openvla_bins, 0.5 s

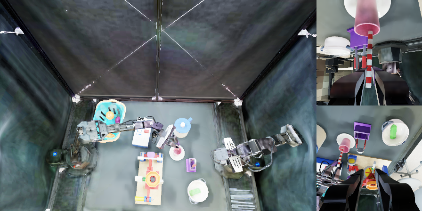R 288 262 924, -44 46 77, 17 89 -43, 18. L 113 234 1110, 70 62 34, 51 -78 37, 5. Camera 1247, 2 -44 -90

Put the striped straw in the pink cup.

128 128 128 128 127 127 80 128 138 150 128 128 128 0
